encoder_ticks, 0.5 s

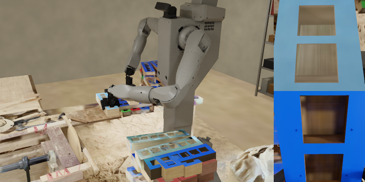R joints -29 -95 91 110 -4 -11 25, 215 -508 909, 4 9 -99, 100 -2 4, 82. L joints 46 33 -76 -94 24 36 36, 505 -80 1002, 3 -61 -79, -100 -4 -1, 79. Camera 955 1766 1819, -32 -88 -34, -94 34 0
1713,969,3082,3302,2008,1919,2337,82,2572,2427,1183,978,2316,2459,2461,79

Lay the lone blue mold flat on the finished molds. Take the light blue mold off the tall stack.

1719,979,3089,3295,2013,1920,2323,63,2574,2400,1174,997,2308,2446,2459,63
